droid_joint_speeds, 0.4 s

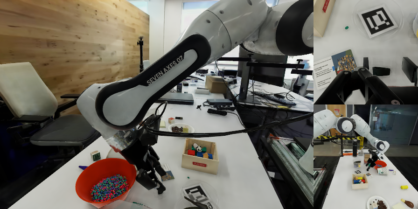R joints 23 56 -3 -70 7 90 7, 530 227 52, -59 -13 -80, -22 98 0, 57. Camera 441 585 430, 28 -90 -33, -95 -30 1

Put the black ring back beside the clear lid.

[0.00, 0.04, 0.00, 0.01, 0.00, 0.03, 0.00, 0.36]
